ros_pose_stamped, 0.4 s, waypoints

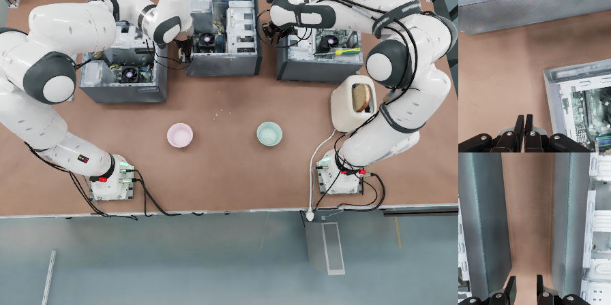R 539 -236 197, -1 0 -100, -4 -100 0, 26. L 452 154 189, 2 2 -100, 99 -17 2, 6. Camera -237 2 1144, 26 -2 -97, -3 -100 1
right_pose: {position: {x: 0.5394, y: -0.2362, z: 0.1966}, orientation: {x: -1.000, y: 0.020, z: 0.007, w: 0.002}}
right_gripper: {position: 0.0255}
left_pose: {position: {x: 0.4519, y: 0.1539, z: 0.1892}, orientation: {x: 0.763, y: 0.646, z: 0.016, w: 0.000}}
left_gripper: {position: 0.0061}

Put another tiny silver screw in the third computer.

right_pose: {position: {x: 0.4282, y: -0.1229, z: 0.1732}, orientation: {x: -1.000, y: 0.013, z: -0.001, w: 0.000}}
left_pose: {position: {x: 0.5294, y: 0.2335, z: 0.1995}, orientation: {x: 0.739, y: 0.674, z: -0.001, w: -0.002}}
left_gripper: {position: 0.0001}
